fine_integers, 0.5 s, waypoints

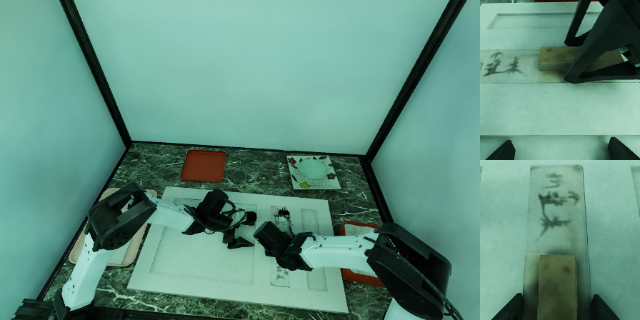R 281 -145 32, 63 -3 -77, -4 -100 0, 56. L 300 -45 23, -1 -87 -49, -100 1 0, 79. Camera -111 -31 817, 69 5 -72, 8 -100 1
28132,-14466,3156,29419,-548,10541,5604,29989,-4472,2333,15676,-15738,9196,7940

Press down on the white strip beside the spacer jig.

28121,-14488,3152,29419,-549,10541,5564,30446,-4836,6184,14980,-15726,10120,8018
